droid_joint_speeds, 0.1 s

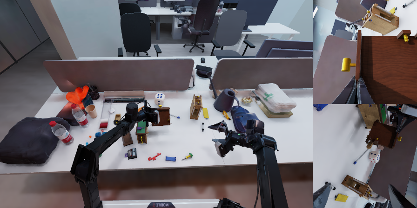R joints -21 71 71 -60 -52 -145, 306 -273 264, 56 63 -54, 36 41 84, 81. L joints -22 108 83 11 27 78, 499 18 236, 61 -75 -24, -42 -5 -90, 6. Camera -57 29 865, 69 -2 -72, -2 -100 1

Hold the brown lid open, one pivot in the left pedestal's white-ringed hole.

[0.00, 0.00, 0.00, 0.00, 0.00, 0.00, 0.08, 0.09, 0.10, 0.04, 0.14, 0.17, 0.21, 1.00]
